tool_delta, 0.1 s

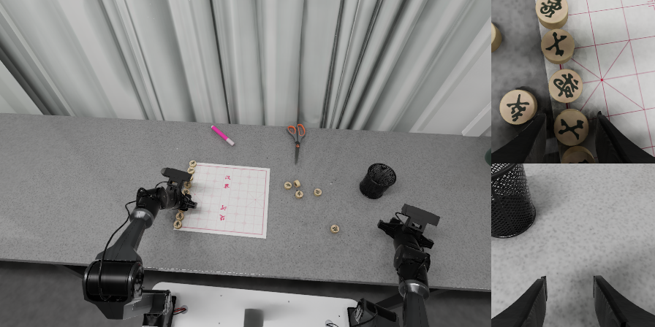R 480 826 343, 33 65 69, 90 -1 -43, 36. L -212 883 452, 13 89 43, 95 0 -30, 36. Camera 905, 0 82 57, 100 0 0

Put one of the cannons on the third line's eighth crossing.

R500500500500500500499 L501500497500500500499
